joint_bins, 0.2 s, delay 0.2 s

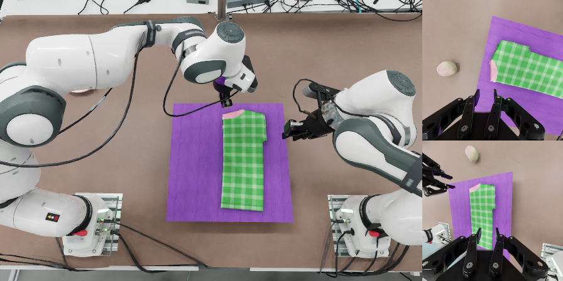R joints 26 -42 19 -161 40 131 21, 232 -212 262, 1 39 -92, -5 -92 -39, 40. L joints -13 33 -47 -96 27 115 8, 400 1 197, -1 0 -100, -98 -21 1, 40. Camera -39 31 1042, 32 2 -95, 0 -100 -2

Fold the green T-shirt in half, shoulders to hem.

128 128 127 128 127 128 127 114 128 128 128 128 128 128 128 114
